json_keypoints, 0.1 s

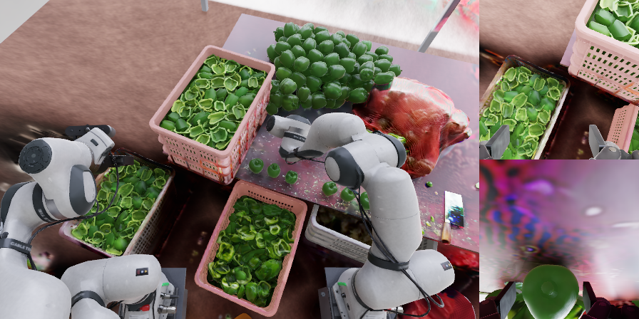R 641 -353 23, 10 -78 -61, 99 14 -1, 76. L 346 441 390, 45 -2 -89, 2 -100 3, 89. Camera -82 37 1186, 48 1 -88, 0 -100 -1
{"right": {"points": [628.3, -259.3, 97.1, 592.9, -359.7, 23.8, 688.2, -346.6, 22.9]}, "left": {"points": [292.7, 443.2, 497.6, 347.2, 387.0, 391.7, 345.6, 495.6, 388.9]}}

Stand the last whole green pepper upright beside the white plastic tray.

{"right": {"points": [628.8, -258.5, 95.0, 613.8, -355.7, 20.6, 669.9, -347.6, 20.3]}}
